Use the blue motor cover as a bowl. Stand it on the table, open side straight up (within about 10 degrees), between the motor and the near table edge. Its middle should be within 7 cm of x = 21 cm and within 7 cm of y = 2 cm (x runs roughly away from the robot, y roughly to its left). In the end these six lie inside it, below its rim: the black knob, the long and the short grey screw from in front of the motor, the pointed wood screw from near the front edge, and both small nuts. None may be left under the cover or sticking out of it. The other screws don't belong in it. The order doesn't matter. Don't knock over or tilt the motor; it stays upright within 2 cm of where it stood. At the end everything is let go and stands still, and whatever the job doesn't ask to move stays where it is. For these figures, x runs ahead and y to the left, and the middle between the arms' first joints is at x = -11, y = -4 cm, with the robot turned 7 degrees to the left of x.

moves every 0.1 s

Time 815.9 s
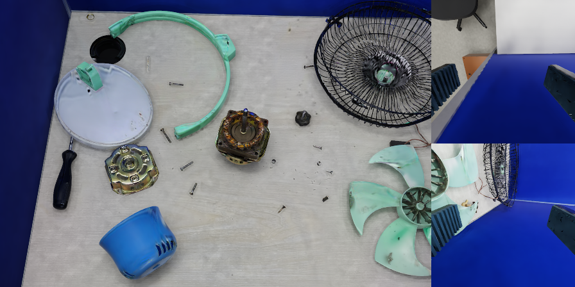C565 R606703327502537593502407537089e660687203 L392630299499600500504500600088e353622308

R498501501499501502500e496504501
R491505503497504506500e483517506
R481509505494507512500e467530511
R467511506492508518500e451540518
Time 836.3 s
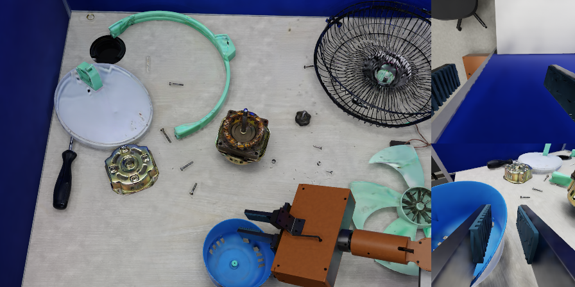C565 R514721313415545528536508593027e577711218 L392630299499600500504500600088e353622308

R500491500
R500489500
R500488500
R500489500
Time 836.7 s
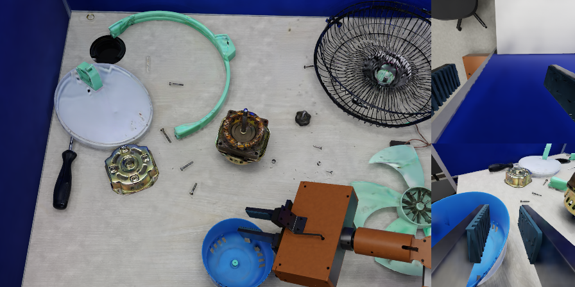C565 R514716313415545528535508593028e576711219 L392630299499600500504500600088e353622308

R500489501
R500489500
R499489500
R499493500
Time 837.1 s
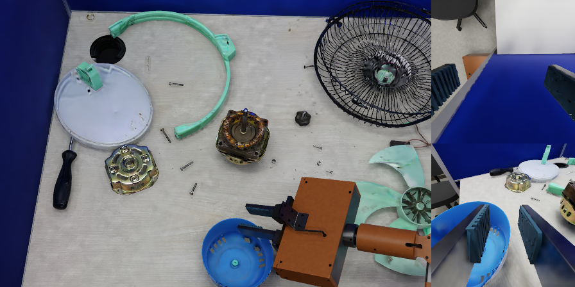C565 R514712313415545528535508593028e576711221 L392630299499600500504500600088e353622308

R500498500
hold
hold
R483496498500494499500e493500516
R455490493501482495500e480497542
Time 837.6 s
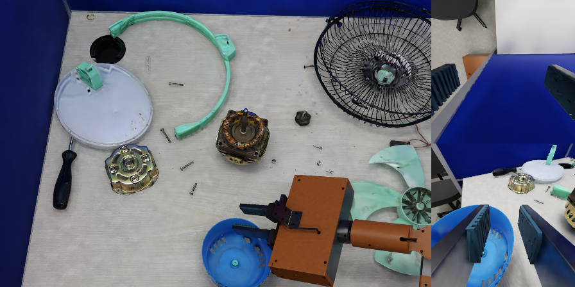C565 R508711312415548521528508596028e574711225 L392630299499600500504500600088e353622308

R453487492503481494500e478494546
R478490498503491498500e489496522
R495497501
hold
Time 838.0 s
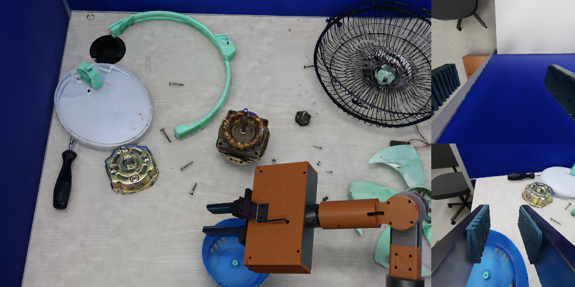C565 R499708311414550511515505599028e569710235 L392630299499600500504500600088e353622308

hold
hold
R499501501e499500503
R494504506500498498500e497498510
R488508512500495496500e495497522
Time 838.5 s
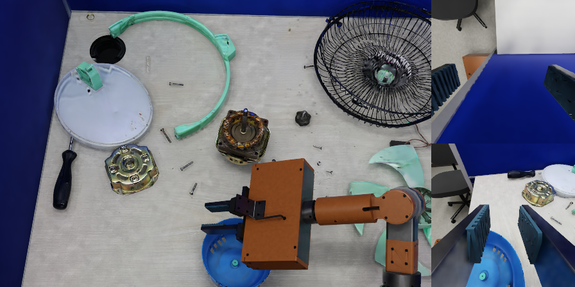C565 R497710313415552509513505599028e569709239 L392630299499600500504500600088e353622308

R482510517502493495500e494494530
R479513521502492493500e492492536
R477515523502490491500e490488543
R476516524503488489500e489484547
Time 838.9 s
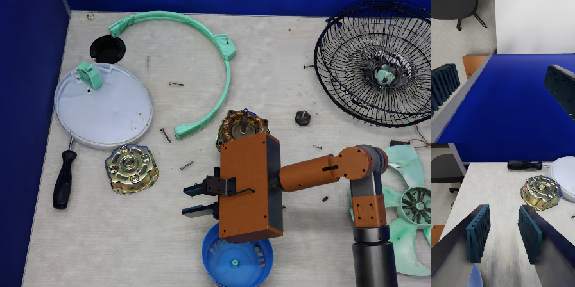C565 R489717322422562499500501600028e565705255 L392630299499600500504500600088e353622308

R477516525504487487500e488479549
R480516526505487486500e488475549
R486516525505487484500e488472548
R492515525505487483500e488469546
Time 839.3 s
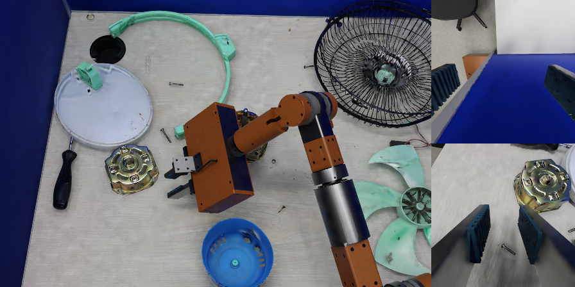C565 R482725333440579489480498598028e561694275 L392630299499600500504500600088e353622308

R498512526505488483500e488467542
R504509525505489483500e489467537
R508507523505490484500e490468531
R512505522505492485500e492471526
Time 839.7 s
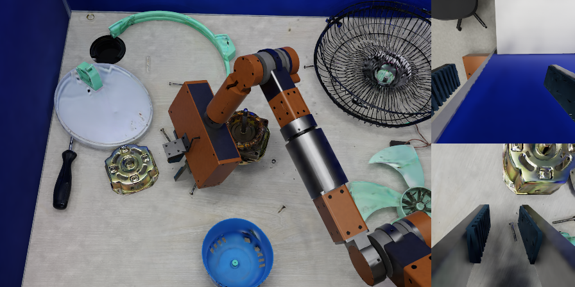C565 R485730343464592487464499593028e557681290 L392630299499600500504500600088e353622308

R512502518504494488500e494476520
R510500514503496491500e495482514
R506499508501498495500e497489508
R502499503e499496503
